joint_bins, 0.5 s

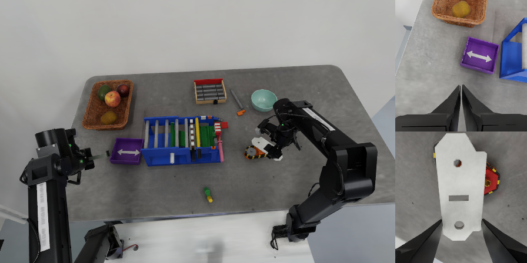R joints 1 89 66 -65 -2 -39, 270 -301 98, -2 -2 -100, 66 -75 0, 52. L joints 14 52 61 -62 7 3, 233 349 227, 57 7 -82, 15 -99 2, 0. Camera -134 23 865, 57 -4 -82, -8 -100 -1

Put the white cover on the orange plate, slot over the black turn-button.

124 137 129 137 127 51 32 128 128 128 128 128 128 0
